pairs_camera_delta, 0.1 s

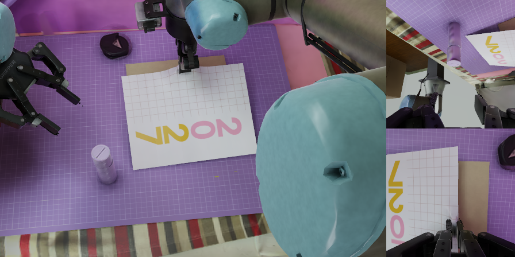R -16 -125 933, -5 48 88, -17 -87 46, 9. L -201 -24 743, 76 59 29, 43 -78 45, 54. Camera 847, 5 -48 -88

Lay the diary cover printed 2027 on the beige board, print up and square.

R: position x=-12 y=-42 z=+27 rotation rx=+0.0 ry=+0.3 rz=+0.5 grip=-8 | L: position x=+0 y=+0 z=+0
